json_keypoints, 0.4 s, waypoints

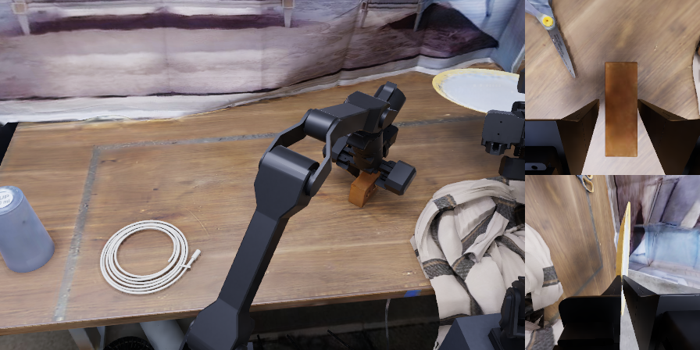R 320 -328 235, 87 -21 -44, 43 -10 90, 1. L 386 -106 39, 24 -23 -94, -71 -70 -1, 50. Camera -317 214 768, 71 -9 -70, -12 -99 0
{"right": {"points": [214.8, -302.7, 287.2, 315.3, -326.7, 225.3, 324.2, -328.8, 244.2]}, "left": {"points": [357.2, -77.5, 152.1, 361.1, -130.2, 38.8, 410.8, -81.1, 39.2]}}

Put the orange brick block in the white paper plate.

{"right": {"points": [215.8, -302.4, 287.4, 316.5, -326.3, 225.8, 325.0, -328.3, 243.8]}, "left": {"points": [357.7, -77.2, 152.6, 379.0, -112.5, 39.5, 393.2, -98.4, 39.5]}}
